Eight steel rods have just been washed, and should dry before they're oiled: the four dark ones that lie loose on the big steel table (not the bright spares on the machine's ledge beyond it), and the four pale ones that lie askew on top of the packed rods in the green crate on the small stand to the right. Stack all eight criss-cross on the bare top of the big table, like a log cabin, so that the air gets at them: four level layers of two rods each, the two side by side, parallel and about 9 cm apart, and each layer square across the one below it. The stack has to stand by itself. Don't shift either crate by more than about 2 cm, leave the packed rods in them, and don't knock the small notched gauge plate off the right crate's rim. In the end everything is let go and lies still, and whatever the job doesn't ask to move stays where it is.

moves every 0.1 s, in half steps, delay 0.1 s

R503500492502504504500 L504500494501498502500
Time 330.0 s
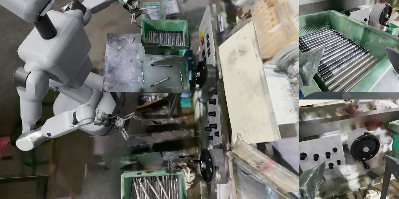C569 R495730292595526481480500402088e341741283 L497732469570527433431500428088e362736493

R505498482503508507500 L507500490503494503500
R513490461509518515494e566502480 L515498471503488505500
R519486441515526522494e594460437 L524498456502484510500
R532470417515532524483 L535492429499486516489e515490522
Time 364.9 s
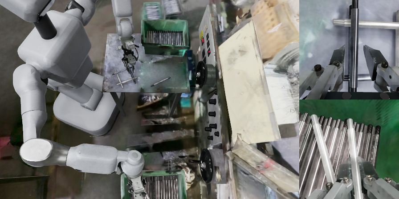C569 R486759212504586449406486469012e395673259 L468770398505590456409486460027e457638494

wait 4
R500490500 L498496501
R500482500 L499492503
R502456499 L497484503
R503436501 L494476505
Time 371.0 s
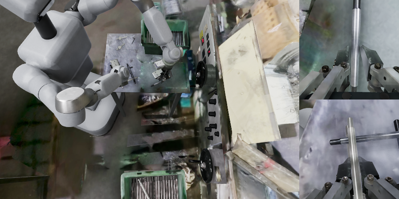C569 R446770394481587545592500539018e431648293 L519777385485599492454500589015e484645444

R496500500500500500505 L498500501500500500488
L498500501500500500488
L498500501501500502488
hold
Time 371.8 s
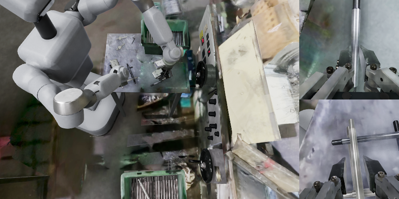C569 R446767392480587546592501539027e429647291 L518775385484598493454499589012e483644444

R525446440498516496500e436484437 L455444494
R532450417498528496500 L429446493
R533458401497544497500 L401454491498504501490
R534466392495554498500 L388462492e468462541
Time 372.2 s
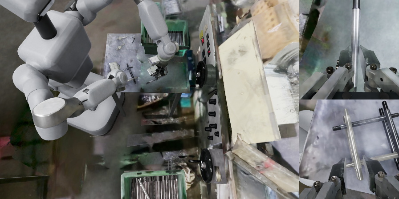C569 R451758379488588547597500525027e416644280 L509765385485599492454500589012e478636449

R532468388496560500500 L380466503501506502490e471468547
R536470388496564500500 L382468506501508502490
R536472388496566500500 L387466522500506500490
R535472389496566500500 L390466533500506500490
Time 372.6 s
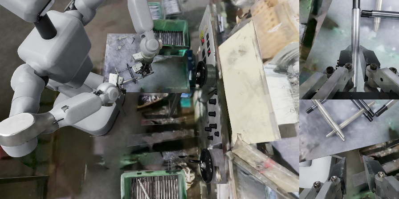C569 R458752357508590544598501481027e393643267 L486758385485599493456500590012e472629458

R535472389497564497500 L392468548501506502490
R535472389497564497500 L399470558e454488581
R535474389499564498500e428472502 L407478561501504502490e456500586
R536472387499562498500 L411484559
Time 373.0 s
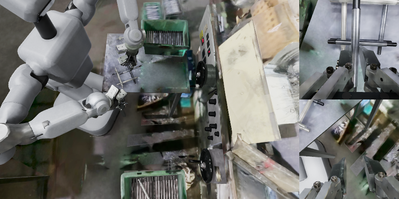C569 R465746334527590533578500437027e375645261 L467752395485599493458500591012e463624470

R537472375496564500500 L430502548
R537472375497564499500e463452526 L446518536
R534472374498560496500 L469522519
R534472374498560496500 L485520509
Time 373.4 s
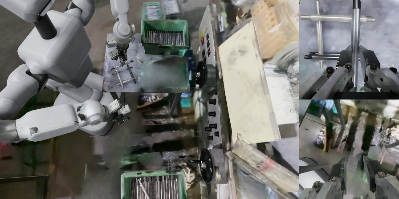C569 R473741311539590518542500409027e366636265 L454753403484599493460500592012e458625480

R531472377501560497500e486472517 L495512504
R531472377500560496500e497460526 L495506504
R530470369499558494500
R527470373502556495500
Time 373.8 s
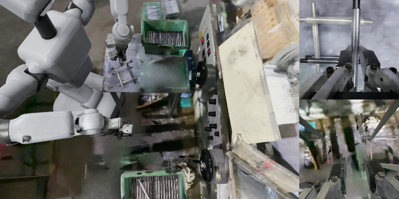C569 R479736287546589501499501400027e364631268 L453755404484599493460500592012e458625480

R527466373503556492500e510470522
R525464374502556490500e516470521
R521466369501558493500
R523468373502558495500
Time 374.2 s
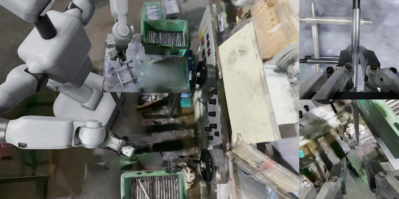C569 R485729262547587485459506409027e366628271 L453755404484599493460500592012e458625480

R523478375501558497500
R524488376500558500500e530598436
R527514388503546501500e531632419
R532540402510538498500
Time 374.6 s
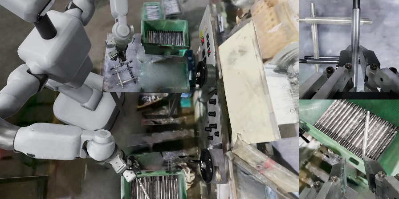C569 R488725236538586466426506433027e373634267 L453755404484599494460499592012e458625480

R524568418508526503500
R519584436506516504500e551568481
R512584459508510507500e543566484
R505576478510510508500
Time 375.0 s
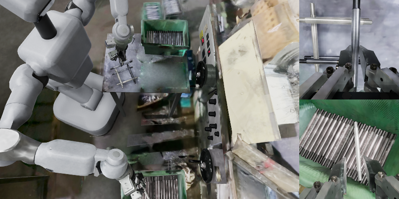C569 R493737221531588465416508446027e382650261 L453755404484599494460499592012e458625480

R506550489504506505500
R506532493e509538491
R503516497e500532491
R501510502
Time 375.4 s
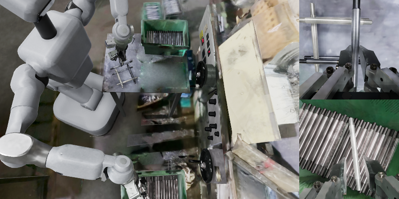C569 R494746218527590466414507449027e387657259 L453755404484599494460499592012e458625480

hold
hold
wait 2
R503516497 L500516500
R507532490 L499532503
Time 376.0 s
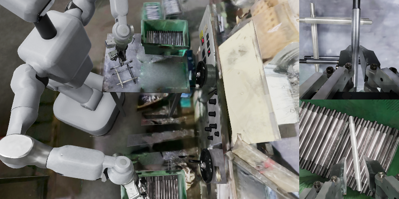C569 R494747218527590466414507450027e387659259 L453755404484599494460499592012e459626479

R505548487 L496544506
R504556485e510550493 L494548505
R499548489e505552491 L494540505
R500538500 L495530503e521520497
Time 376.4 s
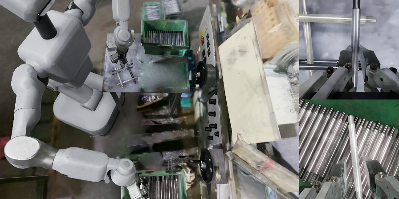C569 R496756216527590466414507449027e389664258 L453764405484599494460500592012e464628476

R502518499 L498516501e512516501
R502508499 L498506496
R503502501500500500473e498516496 L503502497497500499516
R503500501500500500473e497516497 L503500497497500499516
